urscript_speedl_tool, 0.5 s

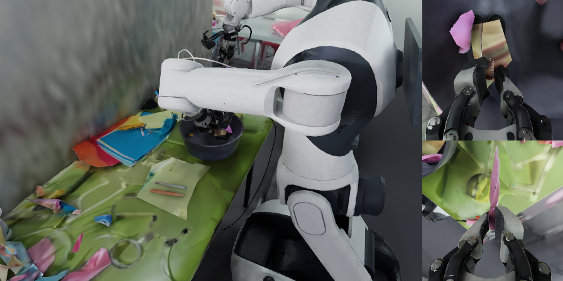R 57 498 1135, -19 97 -15, -37 7 93, 8. L 7 678 893, 42 84 33, -38 49 -78, 8. Camera 729, 0 64 77, 100 0 0

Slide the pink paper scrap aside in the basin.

speedl(in_tool([0.000, 0.000, 0.000, 0.00, 0.00, 0.00]), a=5) # right
rq_move(255) # right
speedl(in_tool([-0.020, 0.060, -0.037, -0.53, -0.01, 0.00]), a=5) # left
rq_move(255) # left
